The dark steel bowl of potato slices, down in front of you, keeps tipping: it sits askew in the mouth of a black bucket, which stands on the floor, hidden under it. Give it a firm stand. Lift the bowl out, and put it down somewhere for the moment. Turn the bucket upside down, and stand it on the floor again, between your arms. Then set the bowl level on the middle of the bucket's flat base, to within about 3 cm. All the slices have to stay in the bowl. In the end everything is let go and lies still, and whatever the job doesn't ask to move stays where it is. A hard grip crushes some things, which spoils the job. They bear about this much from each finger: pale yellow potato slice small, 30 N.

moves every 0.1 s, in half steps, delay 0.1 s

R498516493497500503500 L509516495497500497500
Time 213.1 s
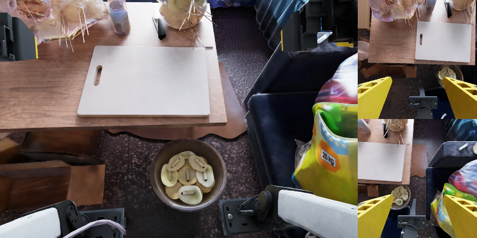C564 R561562320496587548600499509094 L425563308497588547600499509094

R495534488495500503500 L519534490497502495500
R490552478494498508495 L531552484494504492495
R486554476495498509495 L541554479498504490495
R487536481498498509500 L534534484501502493500
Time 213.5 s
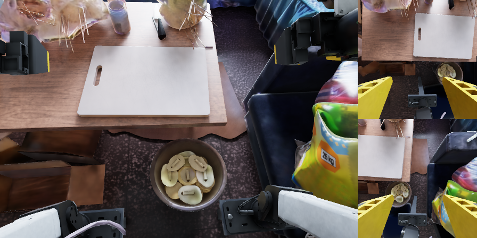C564 R560572316494591542599502510090 L428573306500591541600496507090

R489536483498498509495 L535536483501502490495
R487546481498498509495 L538546485499502489495
R488552477497498510500 L542552481497502487500
R488554477497498510495 L545554483496502486495
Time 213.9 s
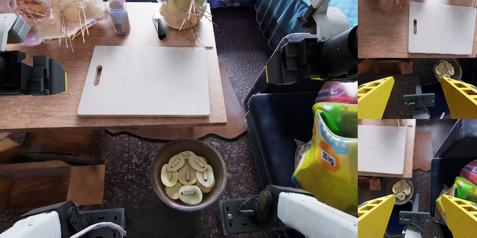C564 R558581312490592537599506511086 L433582303505593537600493506086

R488556477495498512495 L547556482496502486495
R486558476495498512500 L547558482496502486500
R486560476495498512494 L546560479496502486495
R486560476495498512494 L548560480496500486495
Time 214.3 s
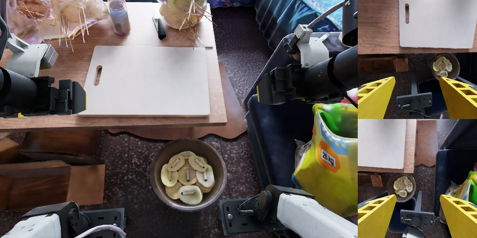C564 R556593308486594531599512510079 L439594299510594532599488504079

R486562476494498513500 L549562479494500485500
R489540485498498509500 L536538485497500487500
R489540485498498509495 L536540485496500486495
R487546484498498509495 L540546486499500486495
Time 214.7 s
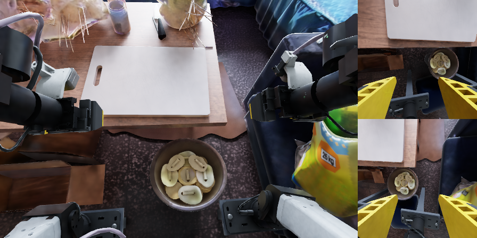C564 R555602304481595526598517510074 L445604296515595528598483504075

R485562477495496512500 L548562480494502485500
R489542485497498510500 L537542484496500486500
R489542485497498510495 L536540485496500486495
R489548485497498510495 L540548486496500486495
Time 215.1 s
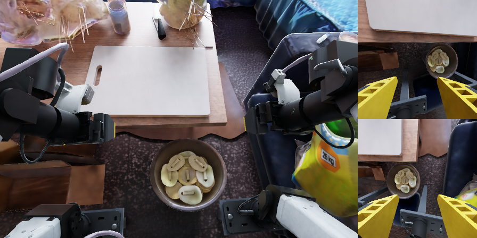C564 R553612300477595521597521510070 L450614293520595524597478504070

R486564476493498512500 L546562479493502484500
R489542485497498510500 L535542483495500488500
R487544484497498510494 L537544484493500486494
R487552484495498512494 L543552486493502486494
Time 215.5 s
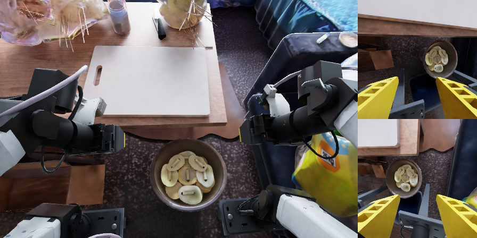C564 R552620296474595517596525509067 L455622291525594521596474503067

R485568474491498514500 L549568476489502485500
R489546483494498510500 L535548477489500488500
R487546484494498510495 L534546479490498487495
R487552487495498512495 L540552484492500485495
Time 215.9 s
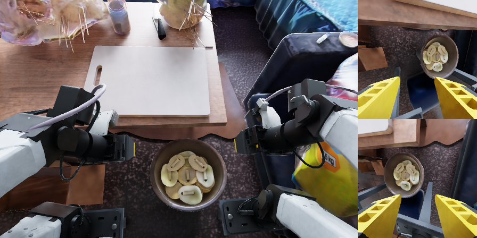C564 R550631292470595512595530509061 L461633288530594517595469502061

R485568474491498514500 L547566474487502484500
R487546478494498510500 L535548474487500487500
R487540481494498510495 L533542476489500488500
R488538490497498510495 L534540484492500488500
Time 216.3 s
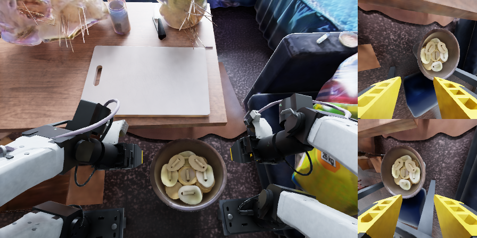C564 R549640288466594507594534507057 L466642285535593513593464502059

R489544485494498510500 L534542481489502488500
R489536485495498509500 L529538478488500490500
R491520492499498507500 L522520487494500492500
R492516494499500507500 L519516487494500492493
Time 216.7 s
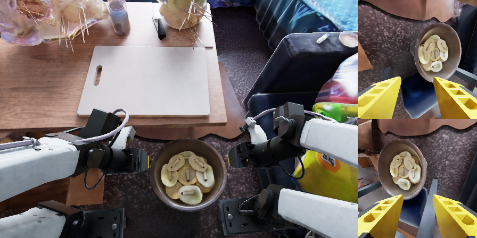C564 R548647285463593502593537507055 L470649283539592509592461503059

R494516498499500507500 L518514491495500493493
R494518495499500507500 L519518490495500493500
R493516496499500507500 L516516490495500493500
R494514498501500506500 L516514490495500493500
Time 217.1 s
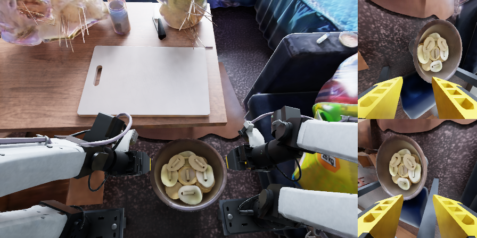C564 R547650284462592501592538506055 L472652282540591508591459503053

R494512498501500506500 L516512490495500493500
R494512498501500506500 L516512490495502493500
R494510498501500506500 L512510492497502495500
R494506501 L511504493
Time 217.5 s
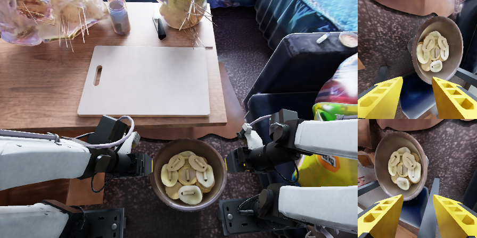C564 R547652283461592499592539506055 L473655281541591506591458504053

R495502503 L509500495
R496500505 L510498498
R496498505 L508498499
R496498505 L508498499
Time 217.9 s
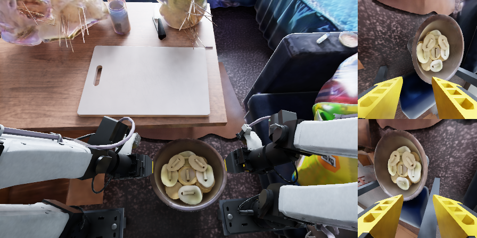C564 R547652283461592499592539506055 L473655281542591506591458504053

R496498505 L507498498
R497500503 L504498498
hold
hold
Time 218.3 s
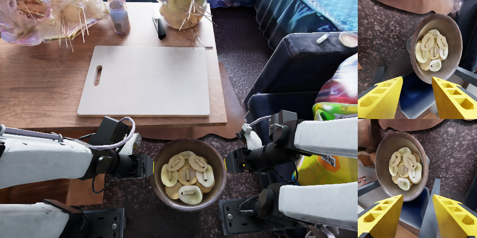C564 R546652283459591500591541506055 L474654280543590505590457503053

hold
hold
hold
R500516500 L503516500
R501532498 L506530499
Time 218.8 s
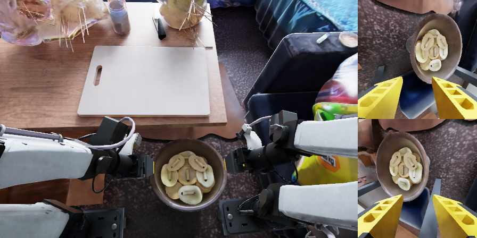C564 R546653284459591501591541507055 L474655281543590506590456503053

R499548492497500503500 L505546491495498503500
R497554487 L504554485493498505500
R493554486 L506556490495496506500
R491550489 L504556493494496508500
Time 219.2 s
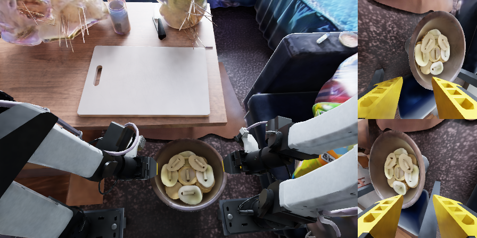C564 R546662284458591502591541507055 L477663281545589506589455501053

R487550494 L501556496494496508500
R484548497495500503500 L505552504496496507500
R485530493493500505500 L504536511501496506500
R486524498495502503500 L507528519502496504500
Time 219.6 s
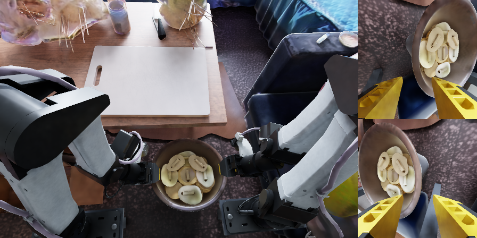C564 R545670283457590500590543507055 L478671278543590503590457504053

R487524513 L509526526505496504500
R484526510 L511528525505498504500
R487522510 L509526523503498505500
R491514514 L505518519
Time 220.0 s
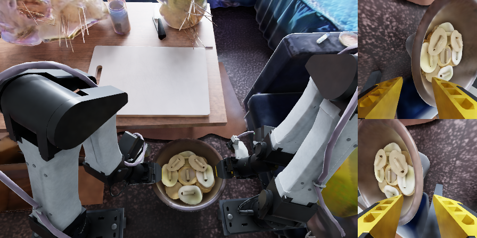C564 R543674283457590501590543508055 L480675279543590503590457504053

R493512515 L505516522
R493512515 L505516522
R490516515 L506518521
R490516515 L506520521
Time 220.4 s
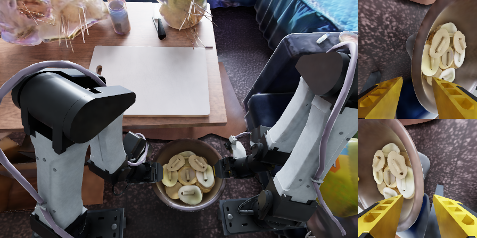C564 R542676284457590501590543508055 L481677280542591503591458504053

R491514514 L505516519
R495508512 L503512518
R497504510 L500506516
R498502512 L502506517
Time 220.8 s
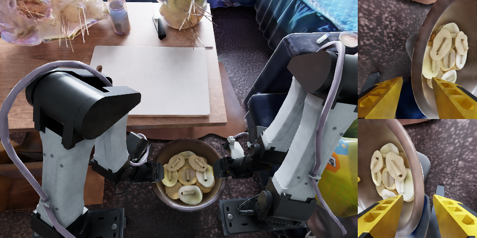C564 R542678284457590500590543507055 L481678281542591503591458504053

R498502512 L500504516
R498502512 L500504516
R498502509 L500504513
L499504507
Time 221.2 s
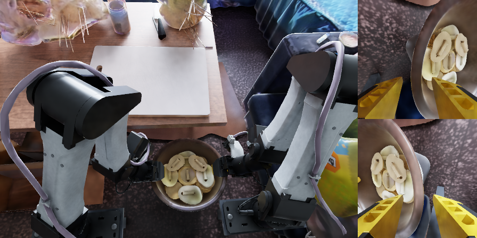C564 R541678285457590501590543507055 L481679282541591505591458504053

L499502504
hold
hold
hold
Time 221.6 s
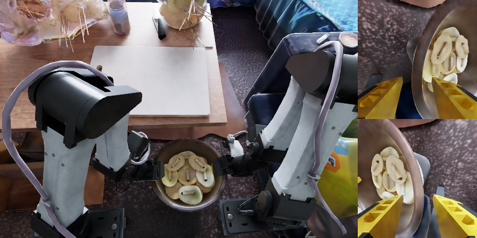C564 R541678286457590501590543506055 L481679283541591505591459504053

hold
R500500497500500500460 L500500500498500499460
R500500497500500500460 L501500498498500499460
R500500497500500500466 L500500497498500499469
R504502498500498497482 L491502495500500503483
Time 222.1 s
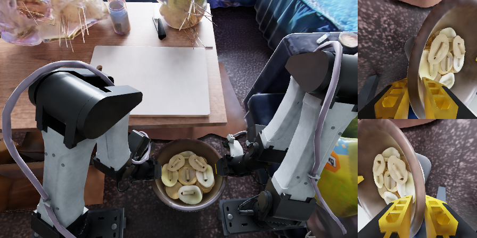C564 R541678286456590501590544504018 L483678283543590505590457504018

R504502498501496496483 L491502495502500504483
R504502498501496496483 L491502495502502504483
R504502498501496496483 L493502496
R503482497500494497490 L491482498
R500464497501494498490 L491464495502500504490
R496444505507494498490 L490442494
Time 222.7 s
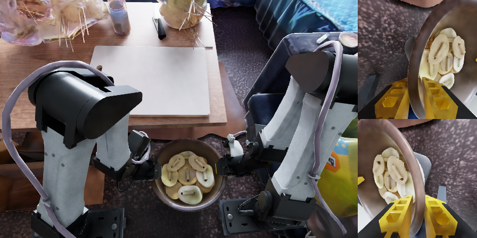C564 R540676285456590499590544503017 L482677283543590504590457506017

R495434506510494498490 L487432494507500501490
R478440495510494498490 L470438486508500499490
R463448485510494498490 L455446476508500499490
R451464472506494499490 L445460469507500501490
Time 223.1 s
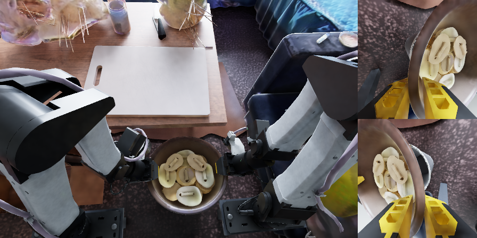C564 R536666284456590500590544506017 L478667280542591505590458508017

R448474462 L443470465508504499490
R452478460 L446472468508506499490
R460474464503500497490 L452470473510508501490
R475466479 L466462490513508500490
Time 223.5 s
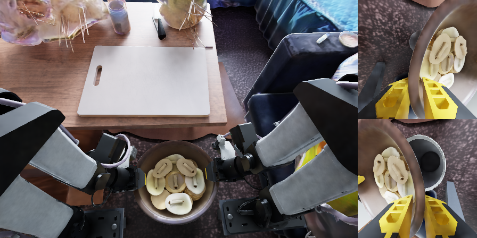C564 R527662278455589499589545509017 L469663272542591505590458512017

R488462490504502495490 L477458502513510500490
R497454500505502497490 L488448514516510500490
R504450508505502497490 L493442520517510501490
R505434522511500496490 L496428533519510503490
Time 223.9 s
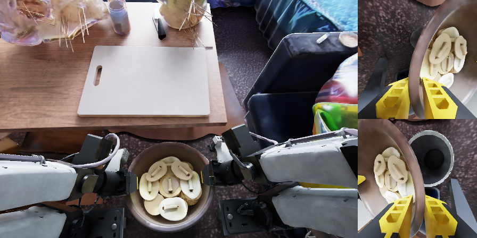C564 R524654274455589497589545507017 L467656269543590504589457513016

R504422532514500496490 L495416543520510504490
R504400539517500496490 L496394551523510504490
R504384545519498495490 L495376556526508503490
R502370551521498497490 L496362561527508505490
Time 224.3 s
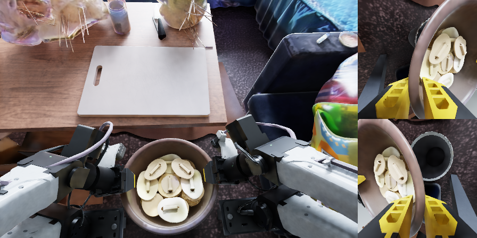C564 R524642274455589496589545506017 L466644269543590502589457513016

R501364555523498498490 L496354564530508504490
R499364564524496499490 L492358572529508503490
R496366570526496501490 L491360576529506503490
R490386593524496499490 L484380597524506502490
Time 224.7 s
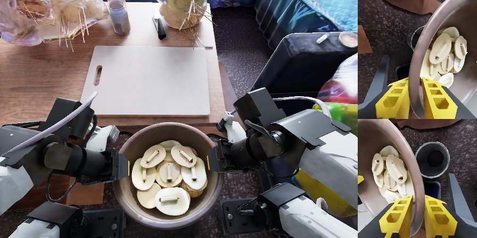C564 R524620280456590499590544506017 L466622276542591505590458510016

R484404609521496500490 L479398613522506502490
R482434612517496501490 L478426620522508502490
R484454604514496502490 L479446613521508500490
R484464594514494502490 L482456600521508500490
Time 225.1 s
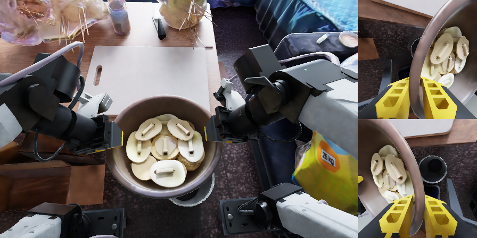C564 R521612295458591500590542507017 L462613291541591506591459511016

R483466595516494503490 L481458601521508500490
R482464600516496503490 L481456607521508500490
R481462604519496503490 L481456610523508498490
R481462607519496503490 L482456612523508498490
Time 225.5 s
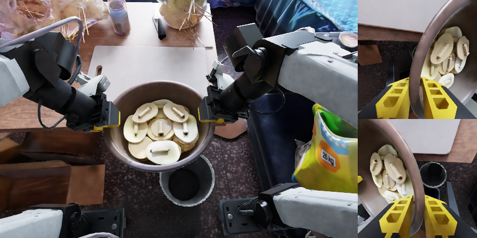C564 R517612308458591499591542506016 L459613304540591505591459511016

R481462607517494504490 L482456612523508498490
R482462605517494504490 L481454610523508498490
R482462602517494504490 L481454607523508498490
R482460602517494504490 L481454607520508498490
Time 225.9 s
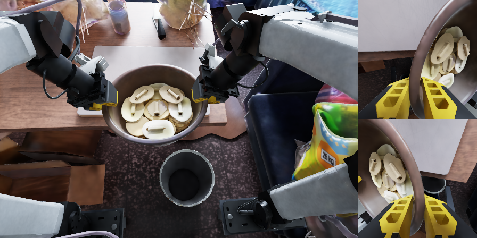C564 R514612323459591500591541507016 L455613318540591506591460511016

R485460589517494504490 L486454592520508498490
R485458589517494504490 L486454595521508497490
R486456592515494504490 L486450598521508497490
R489456579516494506490 L489452582521508497490
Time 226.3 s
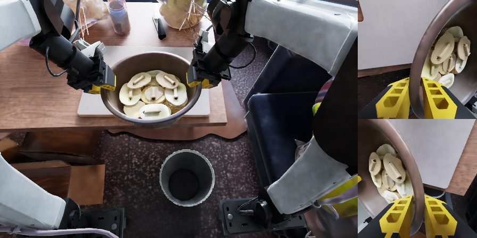C564 R511612335459591499591541506016 L452613331540592505591460511016

R487456581516494506490 L489452585521508497490
R486454582516494506490 L489450588519508495490
R483456595518494507490 L485450599521508497490
R483456595518494507490 L486450598524508496490
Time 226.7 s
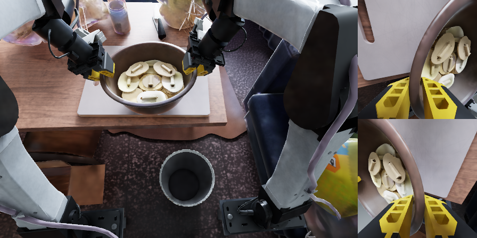C564 R508612347460592500591540506016 L449613343539592506591460511016

R485468584516494506490 L488464589522508495490
R487480575518494507490 L491474579521508497490
R491480558516494506490 L494476563519508495490
R496484539515494507490 L500480544519508495490
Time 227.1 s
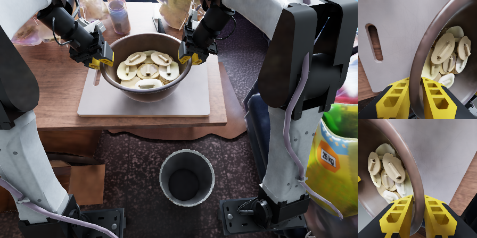C564 R506615356460592500591540506016 L447616352539592506591460511016

R497482529516494506490 L501478533519508495490
R498486527518494507490 L503480528521508497490
R499492520513494506490 L503486521517508496490
R501488511509494505490 L504484514514508496490
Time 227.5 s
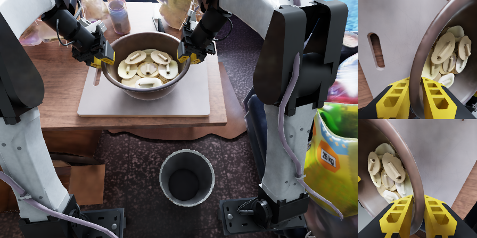C564 R505617360459591503591540508016 L446618356539592509591460509016

R502492507506494505490 L506488508512508495490
R502498507508494506490 L506494508511508493490
R501504506506494505490 L506498508509508495490
R502506504506494505490 L506502505509508495490
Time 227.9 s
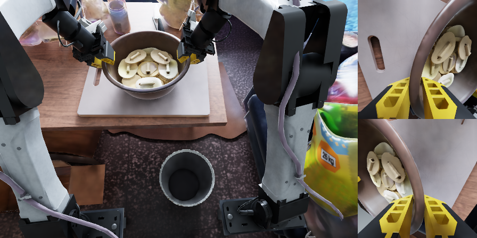C564 R505618360459591504591540508016 L446619356539591510591460508016

R502504501506494505490 L506504502507506495490
R502502501505494504536 L506504502507506495537
R502498501505494504536 L506502502505506497537
R503498503502496504526 L507498501504504495526
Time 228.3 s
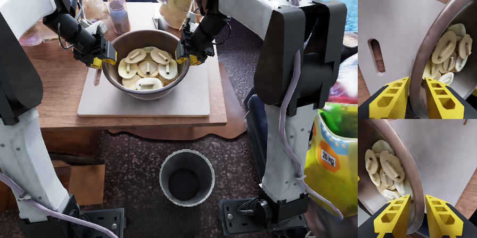C564 R505619360459591505591540512050 L446621357539591511592460505050

R503498500 L509492502502500494500
R503496500 L509492502501498493500
R504496501499504504500 L509492502502498491500
R502496501499504504500 L509492502501498493500
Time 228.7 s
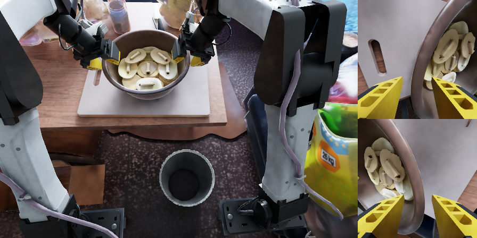C564 R505620360459591504590540514051 L446621357539591512592461503051

R503494503499506504500 L510492501501498493500
R503494503 L507492501
R502494501 L504492501
R500492500 L503494500
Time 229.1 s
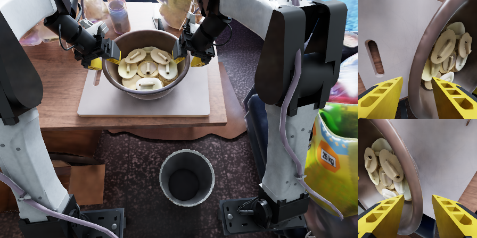C564 R505620360458590504590542513051 L447620357541590512591458503051

R499492502 L500494500
R499492502 L500496500
R499492502 L499496502
R500492500 L497496500
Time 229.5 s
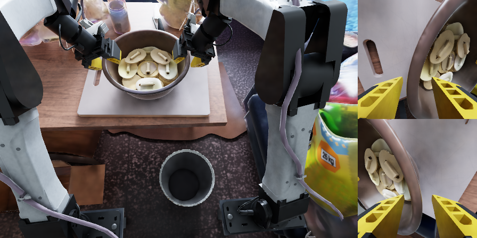C564 R505620360457590504590542511051 L447620357542590512591458504051

R500492500 L497496500
R500492500 L500496500
R500492500 L500496500
R500494500 L499496502
L499496502
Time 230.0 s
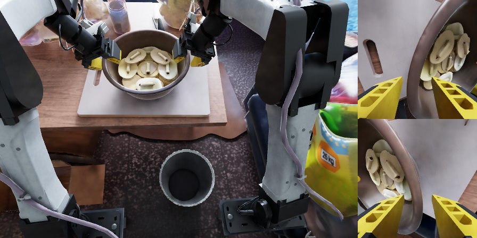C564 R505619361457590505590542511051 L447620357542590512590458504051

hold
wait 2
R508484499 L491478498
R515464497 L484460494
R529438493 L474434494
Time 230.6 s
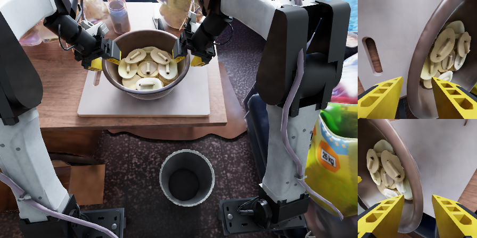C564 R506619359458591503590542510051 L446619355542590508590457507051

R535412498507496501500 L469414497512504502500
R537420484513490503500 L487426478514510502500
R537442465516484503500 L505444463516516503500
R534476440509480502507 L524470440512520502507
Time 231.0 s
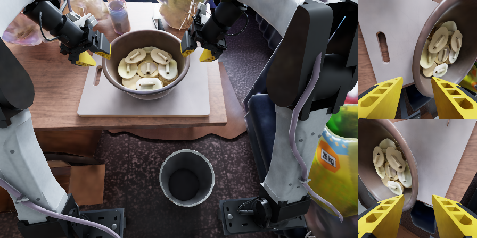C564 R513607355458590505590542511051 L443609351542590511590458505051

R531502432506480499507 L534496432509522502507
R530514426503478500507 L542510425507522501507
R532514425503478500500 L550512422504524501500
R522506448504482501500 L539504444504520501500
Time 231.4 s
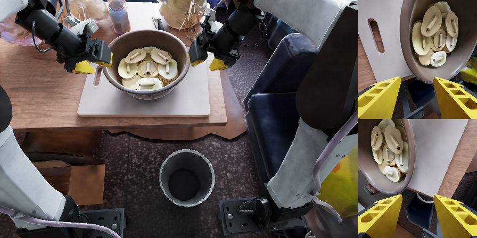C564 R519608342458590502589541519060 L447608338542590510591458497061

R522504448507480501505 L536504447506520499505
R524508440507480501505 L537508440506520499505
R526510441504480501500 L537510437503520500500
R526508441507478501506 L543508437507522501505
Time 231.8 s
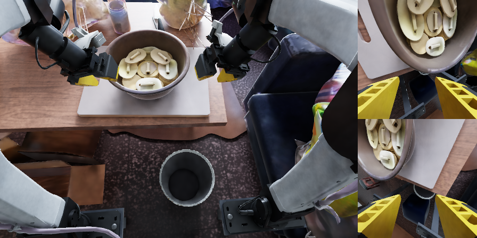C564 R523608333457590502588541525064 L451609330542590509591459490065

R527514437507476501506 L542510434508524499505
R527514434504476501500 L543512429506524499500
R528516435507472501505 L542516431507528501506
R529520431510468501505 L545520428510532501506
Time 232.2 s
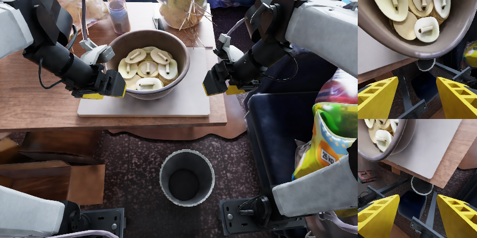C564 R528609321457590501585540535072 L458610317543590508589460479072

R529522431510466501500 L543524429510532501500
R527528437514460502505 L542528434513538500500
R526534438517454501505 L543534437517544501500
R521540447519448503505 L539542444519550503506
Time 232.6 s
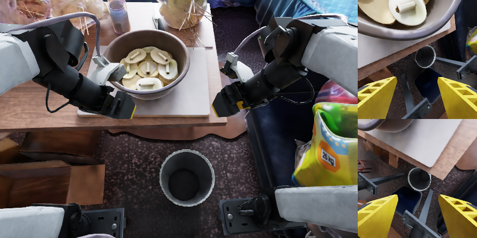C564 R533612310457590500580538547077 L464613307543590508585462464075

R516540459522444502500 L534542453519552503506
R513540466523444504500 L528544463520554504506
R511540468523444504500 L527546465522554502500
R511540468523444504505 L525544466522556502500
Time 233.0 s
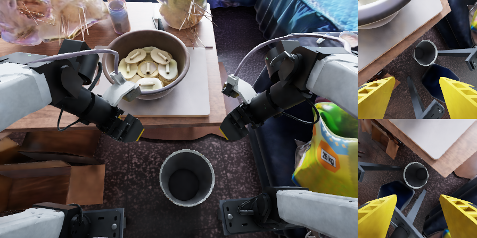C564 R537619302457590500564531571080 L469619300544589507572469438083

R510540469523444504505 L525544464522556502500
R510540466523444504505 L527544465522556502505
R510540469523444504500 L526544462522556502505
R510540469523444504500 L525544464522554502505
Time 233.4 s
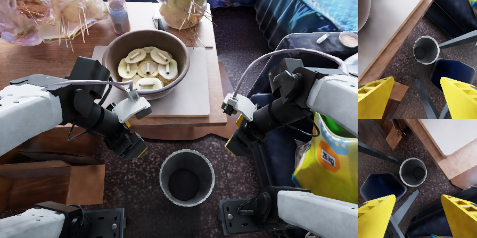C564 R540625298456590501547522585086 L473625296545589506556477421086

R510540466522444505500 L525544464522554502500
R510546464522444505505 L525552461523554504500
R510552464523444504505 L526560459523554504500
R504566467519452503505 L521574460516544506500
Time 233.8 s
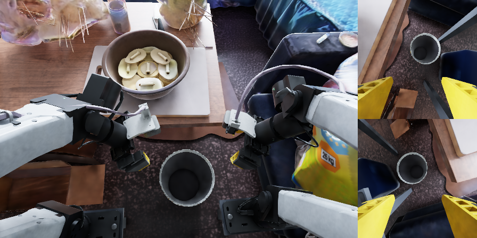C564 R543633293455589501522510597091 L478633291547588507531491405090

R500576466513462503500 L514584462510534506500
R498580465505472504500 L506592461504524508500
R495584462499482504500 L502598460498514509500
R493586465496490505500 L500600463496506507500
